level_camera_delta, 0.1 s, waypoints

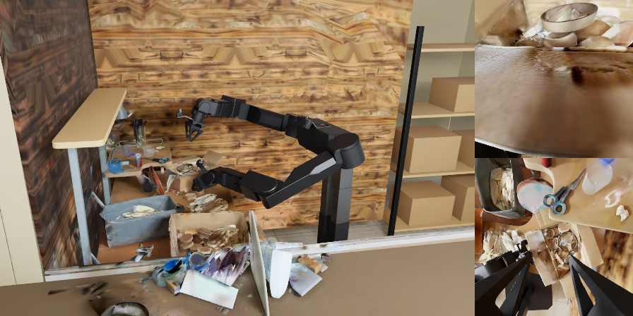R -230 596 1919, -39 91 -15, -35 0 93, 61. L -190 829 1867, -57 61 55, 70 1 72, 62. Base. Camera 864, 0 34 94, 100 0 0

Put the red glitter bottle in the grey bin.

R500500500500500499501 L501500500500499500501 B500500500
